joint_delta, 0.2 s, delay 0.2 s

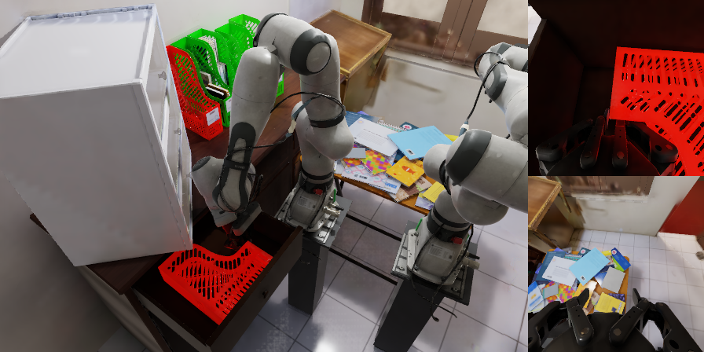R joints -1 -63 -10 -164 -6 127 -5, 349 -270 384, 46 3 -89, 1 -100 -3, 89. L joints 146 6 5 -157 42 146 -154, -316 327 45, -4 -41 -91, -100 7 2, 18. Camera -854 -80 1047, 61 37 -70, 48 -87 -4

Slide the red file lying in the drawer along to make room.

L501371502448304507713498
